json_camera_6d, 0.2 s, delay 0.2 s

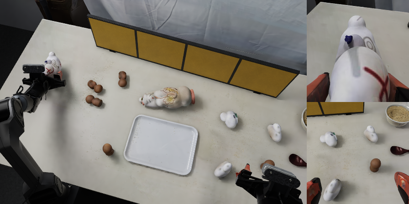R 317 207 738, 29 -34 89, 93 33 -18, 99. L -421 -117 1078, 5 -55 84, 100 5 -2, 65. Camera 985, 0 -43 -90
{"right": {"position": [0.317, 0.207, 0.738], "rotation": [0.234, -0.880, -0.414, 0.927, 0.330, -0.178], "gripper": 0.099}, "left": {"position": [-0.421, -0.117, 1.078], "rotation": [0.026, -0.836, -0.548, 0.999, 0.048, -0.025], "gripper": 0.065}}

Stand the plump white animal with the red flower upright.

{"right": {"position": [0.318, 0.207, 0.740], "rotation": [0.235, -0.882, -0.408, 0.927, 0.330, -0.178], "gripper": 0.100}, "left": {"position": [-0.421, -0.115, 1.079], "rotation": [0.015, -0.839, -0.544, 0.999, 0.036, -0.027], "gripper": 0.059}}
